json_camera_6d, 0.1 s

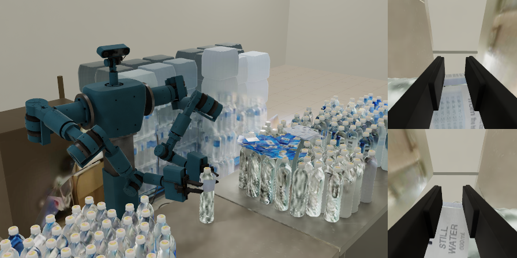R 22 237 1710, 87 10 -48, 5 95 30, 22. L 87 207 1779, 65 26 -72, 1 -94 -34, 22. Base. Camera 984, 0 -94 -34
{"right": {"position": [0.022, 0.237, 1.710], "rotation": [-0.485, 0.289, -0.825, 0.055, 0.952, 0.301], "gripper": 0.022}, "left": {"position": [0.087, 0.207, 1.779], "rotation": [0.761, -0.213, 0.613, 0.007, -0.942, -0.336], "gripper": 0.022}, "base": [0.000, 0.000, 0.000]}

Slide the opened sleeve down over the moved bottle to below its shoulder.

{"right": {"position": [0.023, 0.243, 1.715], "rotation": [-0.481, 0.289, -0.828, 0.055, 0.952, 0.300], "gripper": 0.022}, "left": {"position": [0.087, 0.212, 1.782], "rotation": [0.760, -0.215, 0.613, 0.005, -0.941, -0.337], "gripper": 0.022}, "base": [0.000, 0.000, 0.000]}
